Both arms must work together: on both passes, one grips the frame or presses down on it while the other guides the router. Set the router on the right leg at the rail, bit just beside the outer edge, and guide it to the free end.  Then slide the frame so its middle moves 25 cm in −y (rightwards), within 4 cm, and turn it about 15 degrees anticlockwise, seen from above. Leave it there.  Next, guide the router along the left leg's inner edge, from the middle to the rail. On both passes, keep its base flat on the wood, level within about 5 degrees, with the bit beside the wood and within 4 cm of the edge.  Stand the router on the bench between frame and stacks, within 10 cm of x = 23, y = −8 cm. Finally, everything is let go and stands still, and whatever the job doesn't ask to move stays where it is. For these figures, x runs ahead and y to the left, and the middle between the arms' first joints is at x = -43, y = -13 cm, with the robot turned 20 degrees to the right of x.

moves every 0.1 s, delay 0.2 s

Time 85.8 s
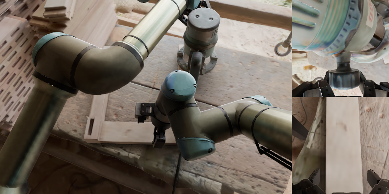C559 R490682322478597507506495600087 L545659422560573466431568525053

R500502501 L499496502
R500502500 L499496502
R499502500 L499496502
R499502500 L499496502
R499503500 L499496502
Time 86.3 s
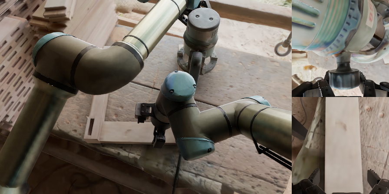C559 R490683322478597507506494600087 L545659422560573466431568525053

R500503501 L499496502
R500503500 L499496502
R499503500 L499496502
R499503500 L499497502
R499503500 L499496502
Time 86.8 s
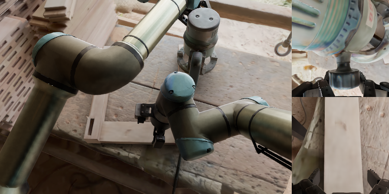C559 R489684322478597507506494600087 L545659422560573466431568525053

R500503500500499500500 L499496502
R500503500 L499496502
R500502500 L499496502
R499502500 L499496502
R499502500 L499496502
